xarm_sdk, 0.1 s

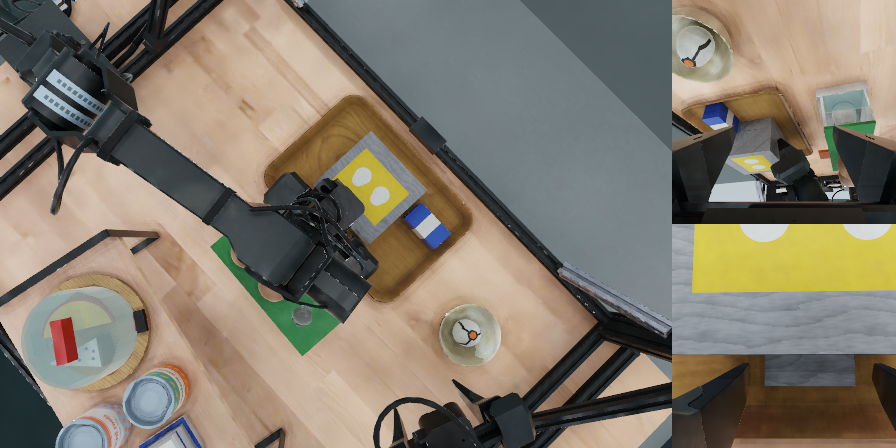R -145 1 56, -42 1 -91, 2 100 0, 65. L -66 260 164, -16 -47 -87, 95 -31 0, 80. Camera -113 39 732, -4 -5 -100, -73 69 0
right.set_servo_cartesian([-144.8, 1.4, 55.6, 179.9, -25.0, 179.2])
right.set_gripper_position(692)
left.set_servo_cartesian([-66.0, 260.0, 163.7, 180.0, 29.9, 71.8])
left.set_gripper_position(847)

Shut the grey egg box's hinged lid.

right.set_servo_cartesian([-132.2, -5.2, 84.3, 179.1, -26.2, 177.5])
right.set_gripper_position(700)
left.set_servo_cartesian([-66.1, 260.0, 163.7, 180.0, 29.9, 71.8])
left.set_gripper_position(848)
